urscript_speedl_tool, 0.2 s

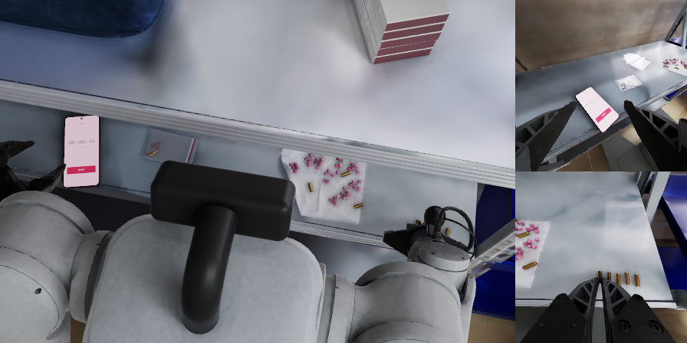R 314 1218 323, 11 83 55, 98 0 -19, 6. L -390 1093 422, 46 59 66, 82 0 -57, 82. Camera 1232, 0 94 34, 100 0 0

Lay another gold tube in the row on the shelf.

speedl(in_tool([-0.016, 0.003, 0.017, 0.00, 0.00, 0.00]), a=5) # right
rq_move(196) # right
speedl(in_tool([0.000, 0.000, 0.000, 0.00, 0.00, 0.00]), a=5) # left
rq_move(0) # left
